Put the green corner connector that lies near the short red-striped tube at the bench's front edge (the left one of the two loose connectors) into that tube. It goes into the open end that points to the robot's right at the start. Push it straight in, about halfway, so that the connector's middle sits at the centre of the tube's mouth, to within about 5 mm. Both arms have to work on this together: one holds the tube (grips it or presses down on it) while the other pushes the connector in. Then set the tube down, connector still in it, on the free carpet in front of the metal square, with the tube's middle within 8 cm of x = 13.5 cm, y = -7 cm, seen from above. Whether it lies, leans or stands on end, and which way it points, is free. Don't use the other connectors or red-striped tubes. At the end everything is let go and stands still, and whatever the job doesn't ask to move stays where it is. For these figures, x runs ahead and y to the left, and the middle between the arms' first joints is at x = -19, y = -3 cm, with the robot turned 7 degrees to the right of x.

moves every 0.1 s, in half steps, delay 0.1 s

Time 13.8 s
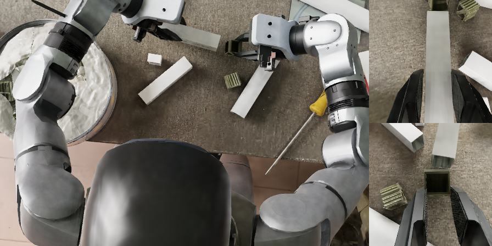C585 R523694302422562507509500600021e559655254 L500693308567572479472498404024e449653276

hold
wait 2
R490506501500498500490
R478510499500496502490
R478510499
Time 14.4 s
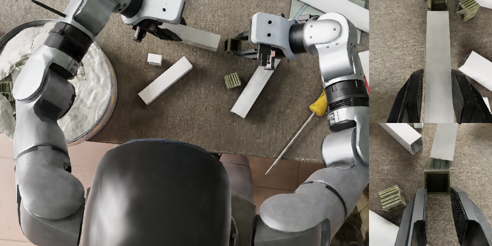C585 R522693302421561507509500600021e559655254 L500693308567572479472498404024e449653276

R482510499
R492508502
R494510502
R498514506
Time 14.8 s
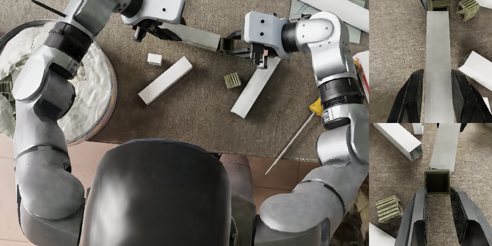C585 R519694303420560507508500600021e557655255 L499693308567572479472498404024e449653276

R498516508
R498518506500498494490
R498518504499500490490
R496516502499504486490 L504500498
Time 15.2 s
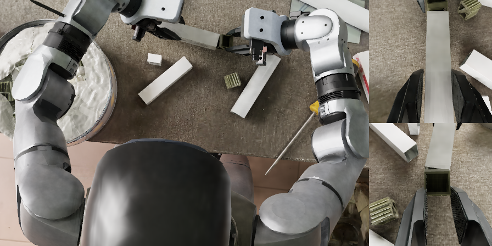C585 R519695304420559507509501600021e556655257 L499693308567572480473499404024e449653276

R494514502499506484490 L504500498
R494510500501508482490 L504500496
R494510498499508482490e516492493 L504500496
R496508496499510480490e516490493 L504498496
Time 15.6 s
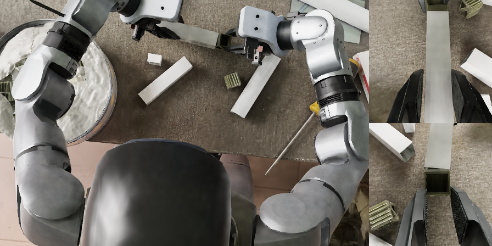C585 R518695304424564510515503599021e557655256 L499694309566572481474499404024e449653276

R494504496497512480490 L502500496
R492498497497518482490 L502498496
R492498497497518482490
R492498497497514486490
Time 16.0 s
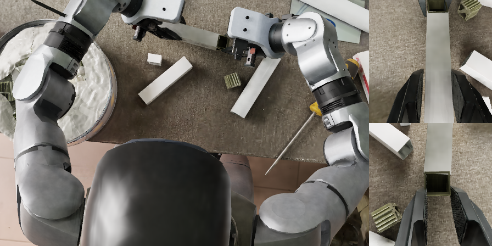C585 R518695304433573513522502598021e560653255 L500693308567572480472499404024e449653276

R490498497497510490490
R494500498500506494490
L498502504
L498502504
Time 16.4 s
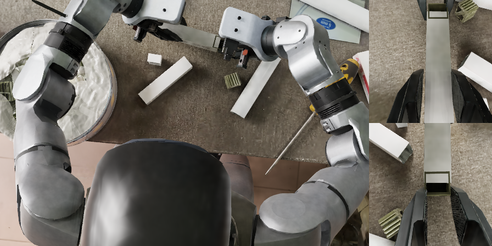C585 R517695303437576516528503596021e560653254 L500693308567571479471498404024e449653276

L498502504
L498502504
L498502502
hold
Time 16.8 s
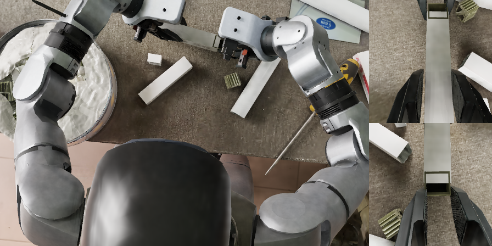C585 R517695303438576517528502596021e560653254 L500693308567571479472499404024e449653276

hold
R500500500500500500522
R500500500500500500522
R500500500500500500517
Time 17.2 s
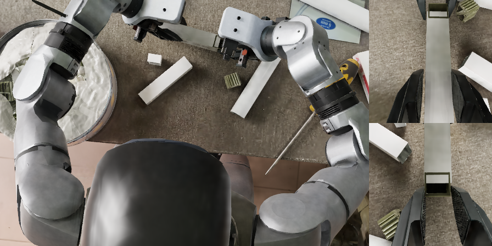C585 R516695303438576517528502596032e560653254 L500693308567571479472498404024e449653276

hold
hold
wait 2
R516496495
R529490490
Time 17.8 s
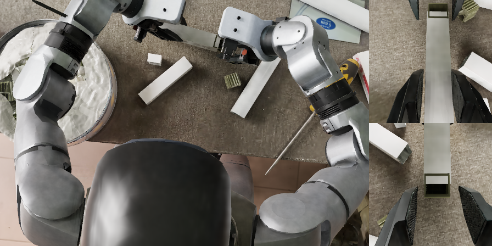C585 R517695303438576517528502596041e561652254 L500693308567572479472498404024e449653276

R545476485 L498510500
R549466485 L498518500
R529472488 L500516502
R521472491 L502520500
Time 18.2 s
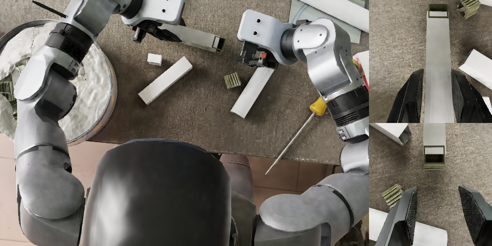C585 R525692301439578518529501596041e565650251 L499695308567572479472498404024e449653276

R521472491 L500522500
R527472490 L500522500
R517476491 L500520500
R514480493 L502516500
